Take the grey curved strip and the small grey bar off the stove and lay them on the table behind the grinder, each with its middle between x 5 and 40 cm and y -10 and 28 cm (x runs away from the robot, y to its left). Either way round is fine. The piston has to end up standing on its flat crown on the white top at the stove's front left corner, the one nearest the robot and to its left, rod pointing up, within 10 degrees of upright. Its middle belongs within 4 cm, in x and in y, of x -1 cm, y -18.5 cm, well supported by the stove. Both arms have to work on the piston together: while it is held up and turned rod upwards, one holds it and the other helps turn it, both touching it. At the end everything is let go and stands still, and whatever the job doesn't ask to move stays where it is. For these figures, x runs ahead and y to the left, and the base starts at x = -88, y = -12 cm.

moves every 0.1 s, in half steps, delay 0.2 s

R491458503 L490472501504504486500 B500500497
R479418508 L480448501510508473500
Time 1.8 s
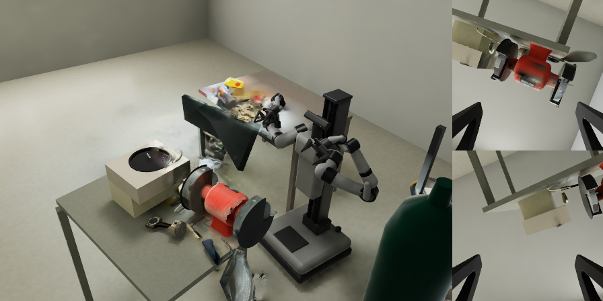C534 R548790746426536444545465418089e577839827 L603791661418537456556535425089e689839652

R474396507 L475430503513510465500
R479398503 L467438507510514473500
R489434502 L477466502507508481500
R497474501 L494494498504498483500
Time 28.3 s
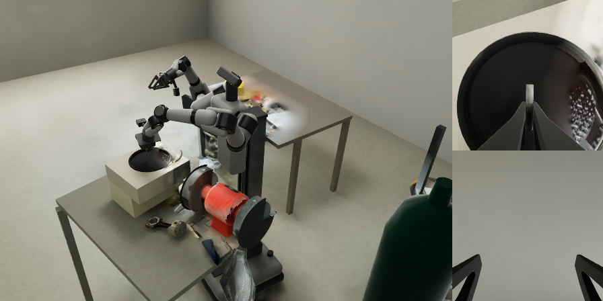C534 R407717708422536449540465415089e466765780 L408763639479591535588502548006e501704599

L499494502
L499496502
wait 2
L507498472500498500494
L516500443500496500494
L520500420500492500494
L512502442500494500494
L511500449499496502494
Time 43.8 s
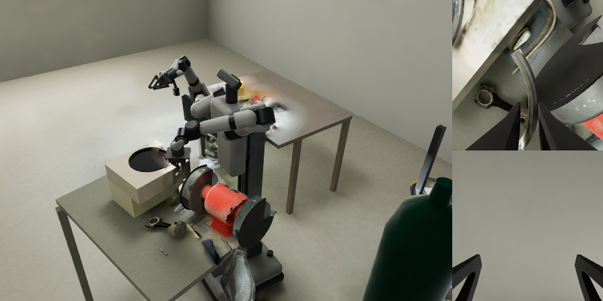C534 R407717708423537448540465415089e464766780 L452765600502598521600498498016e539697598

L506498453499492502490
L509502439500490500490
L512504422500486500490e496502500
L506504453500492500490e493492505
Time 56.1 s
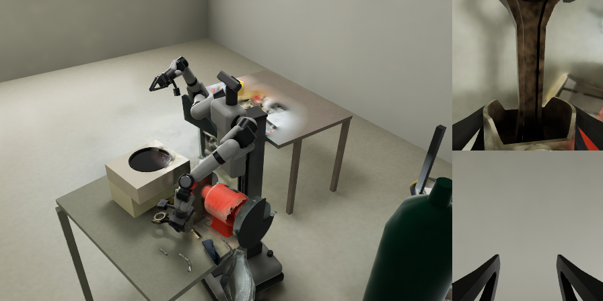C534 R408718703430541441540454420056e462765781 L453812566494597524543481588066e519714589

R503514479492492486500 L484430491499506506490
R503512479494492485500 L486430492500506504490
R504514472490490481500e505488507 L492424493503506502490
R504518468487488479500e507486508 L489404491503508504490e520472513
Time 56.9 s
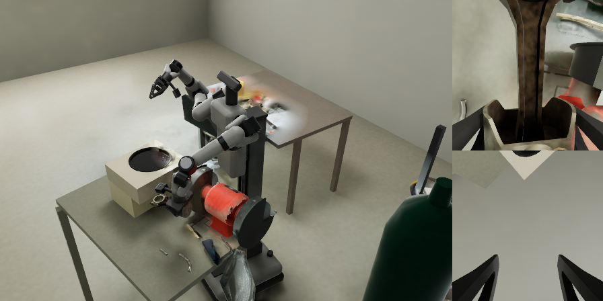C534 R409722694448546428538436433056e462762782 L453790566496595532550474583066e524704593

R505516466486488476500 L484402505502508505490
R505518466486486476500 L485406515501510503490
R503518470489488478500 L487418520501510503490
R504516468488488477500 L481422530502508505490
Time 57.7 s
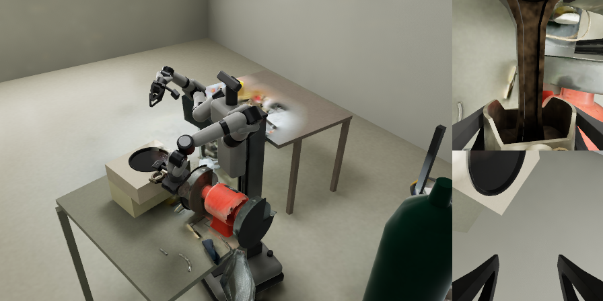C534 R410726683473544414526417450056e460760782 L450766574499592539557468576066e525696599

R507518467489488478500 L478446563503508502490
R506516469488488480500 L479448562503506504490
R506516469487488479500 L479452566503506504490
R506518469488488477500 L480456573503508504490e496470532
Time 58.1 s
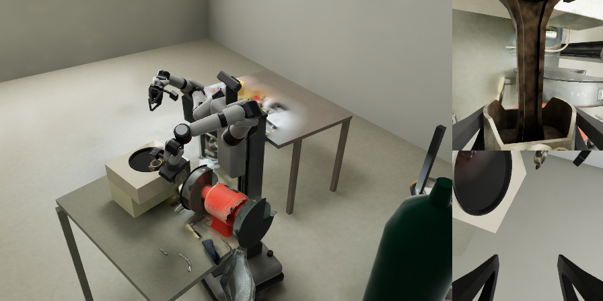C534 R411728677485539409518411459056e458758782 L447759585501591542560466572066e525692602

R504512481493492484500 L484464546501506503490e495474529
R504510481492492486500 L485464544
R505510475487490482500 L480462555500504504490
R503516470488488477500 L477454574503508504490
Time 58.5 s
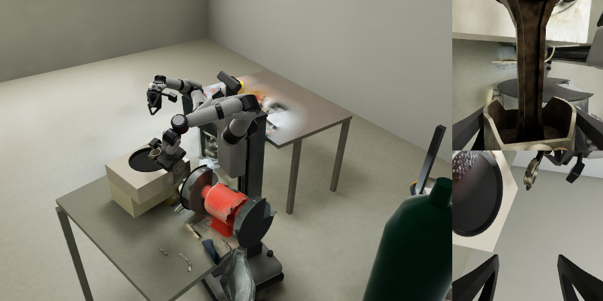C534 R412730672496534406509407466056e455756781 L445754596503589545562463569066e523688607

R504512481492492486500 L482466545500506504490
R504510481492492486500 L484470541501502503490
R504512477489490482500 L483466555503502502490
R504516472488490480500 L478460568503508504490
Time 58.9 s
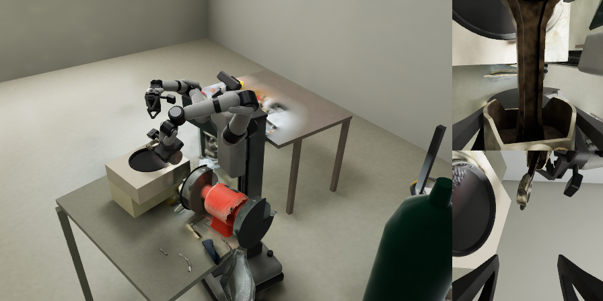C534 R413732667505528404501404472056e453754781 L442750607504588546565462566066e522685610

R505510482492492486500 L485466547500504504490
R503508486493492487500 L489470535501502503490e501500503
R501508487492494489500 L488470534e500504500
R502510485494494490500 L487472536504504505490
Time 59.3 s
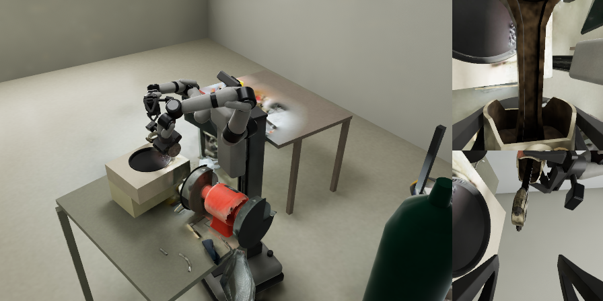C534 R414733663513521403492403478056e450751779 L440746617506588548566461564066e520684613

R504510489494496490500 L489476528504502505490
R500508491496496491500 L492480523
R501508494495496493500 L493480521
R501506494497496494500 L493480517501502503490
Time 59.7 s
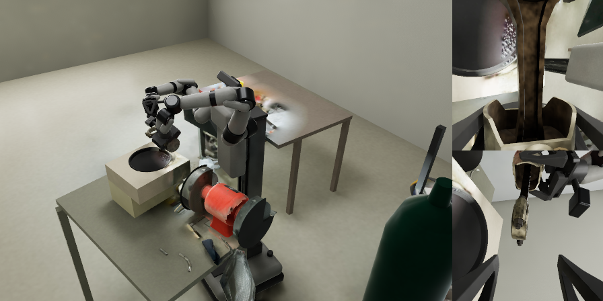C534 R414734661518516403487403481056e448749778 L438744623507587549568460562066e519684613

R500506496497498494500 L491478516e499504497
R500506496497498494500 L493478517e501506494
R500506496496498495500 L494482515
R500506496496498495500 L496484511
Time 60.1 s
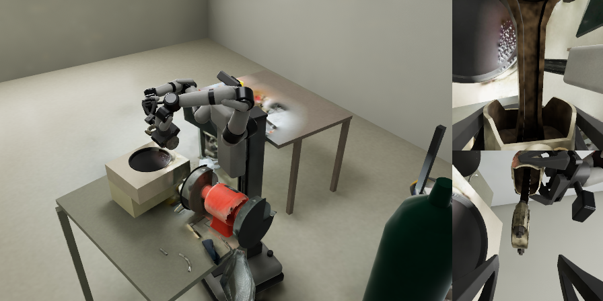C534 R414734659520515403484403482056e447748778 L437742626507587549569460561066e518684613

R499504497 L494482510
R500506500 L495484509
R499504502 L494484506
R499504502 L497484505
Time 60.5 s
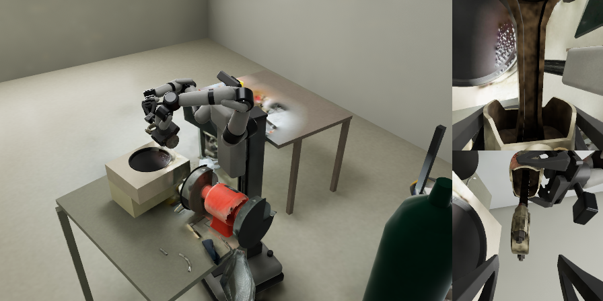C534 R415735659521513403483403483056e446748777 L437742626507587549568460561066e518684613

R499504502 L497484505
R497504501 L497484505
L497486505
L498490503
L499496502
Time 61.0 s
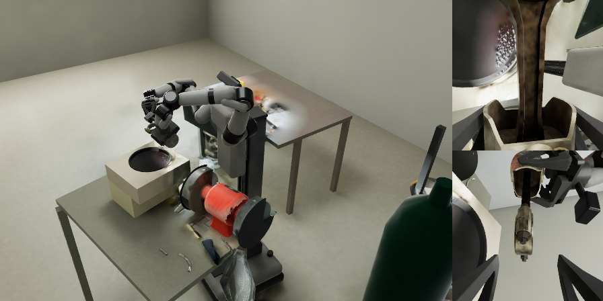C534 R414735659521512403482403484056e446748777 L437741627506587549568460561066e518684613

hold
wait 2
R505504471
R512508442
R511510451
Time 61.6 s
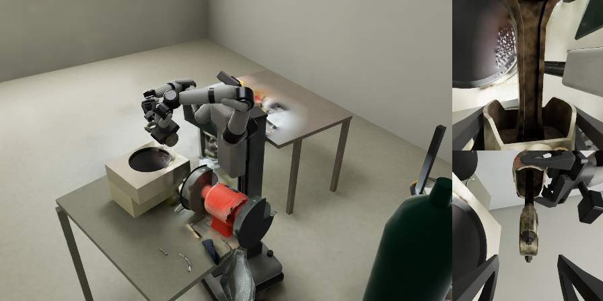C534 R414735658521511403482403485056e445747777 L437740627506587549569461561066e518684613

R517510450503498499500
R512506438 Le501510489
R515508449 Le501512489
R510502478 L500504496
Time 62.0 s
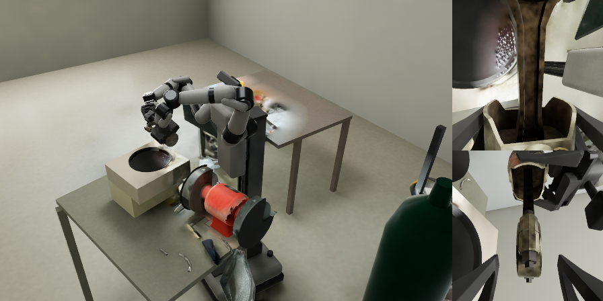C534 R416737646521510403480403485056e440741772 L436740628506587549569461561066e518684613

R502496497 L501508494
R501494498499502502460 L502506497
R500494500499502502460 L501506498
R502494501499500502460 L501504498
